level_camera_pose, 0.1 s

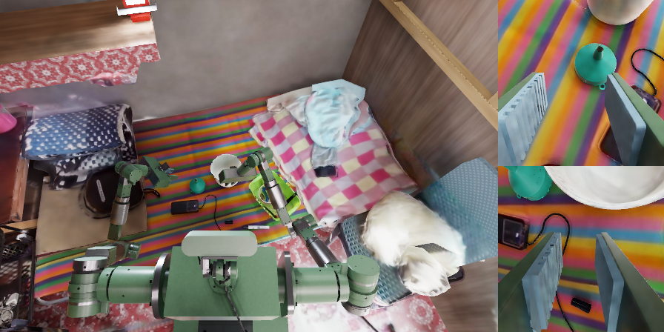R -65 1198 621, -36 92 13, 90 31 30, 22. L -334 1179 654, 48 80 36, 61 -2 -79, 41. Camera 1359, 2 86 51, 100 -2 0
R484800405464592513590531530022 L417795414548580536561498421041

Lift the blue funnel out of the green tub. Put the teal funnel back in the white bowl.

R499801408460591497589540522022 L424800414540585535568498427039
